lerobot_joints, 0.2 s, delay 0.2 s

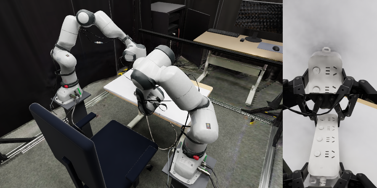R joints -64 -40 135 -144 3 207 40, 275 5 53, 52 46 -72, 67 -74 1, 68. L joints -8 30 -41 -121 32 140 -114, 382 97 53, 3 1 -100, 67 -74 1, 69. Camera -623 -627 910, 64 46 -61, 58 -81 0
{"right_j1.pos": -64.0, "right_j2.pos": -39.6, "right_j3.pos": 134.6, "right_j4.pos": -143.6, "right_j5.pos": 3.5, "right_j6.pos": 207.3, "right_j7.pos": 39.9, "right_grip.pos": 76, "left_j1.pos": -8.3, "left_j2.pos": 29.9, "left_j3.pos": -41.0, "left_j4.pos": -120.7, "left_j5.pos": 32.1, "left_j6.pos": 139.9, "left_j7.pos": -113.5, "left_grip.pos": 76}

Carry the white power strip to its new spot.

{"right_j1.pos": -61.0, "right_j2.pos": -37.3, "right_j3.pos": 132.5, "right_j4.pos": -144.2, "right_j5.pos": 6.5, "right_j6.pos": 203.3, "right_j7.pos": 39.7, "right_grip.pos": 32, "left_j1.pos": -7.6, "left_j2.pos": 31.7, "left_j3.pos": -42.5, "left_j4.pos": -117.4, "left_j5.pos": 30.3, "left_j6.pos": 137.1, "left_j7.pos": -108.1, "left_grip.pos": 32}
